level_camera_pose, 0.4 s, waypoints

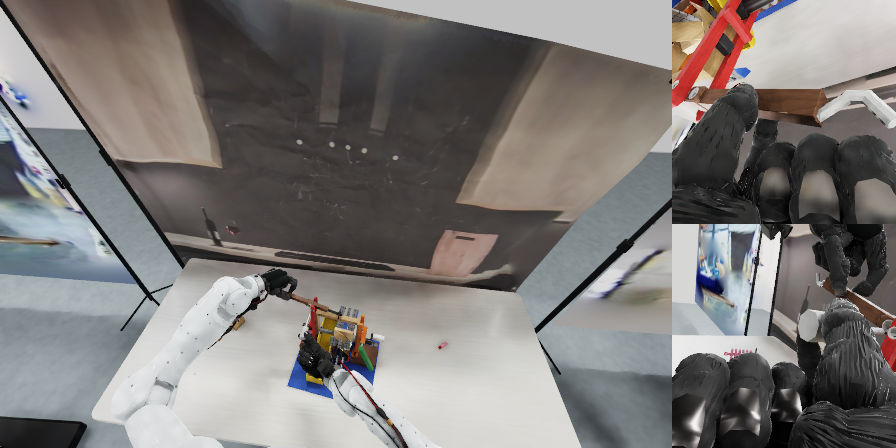R -93 971 469, -31 -50 81, 68 -71 -17, 16, tips -1 -126 182, -6 -160 180, -4 -125 121, 9 -127 111, 20 -126 101. L -143 943 595, 62 75 -21, 21 10 97, 10, tips 8 129 181, 1 159 180, 1 125 124, 13 124 111, 23 124 101. Camera 1274, 1 71 71, 100 -1 0
R477743367469450581568429483016t500500500i500500500m500500500r500500500l500500500 L464736399562575479521510597010t500500500i500500500m500500500r500500500l500500500

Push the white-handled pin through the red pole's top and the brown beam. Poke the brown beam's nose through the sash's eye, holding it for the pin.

R477743367469451581568429483000i500499500 L467737398562575478521510597000
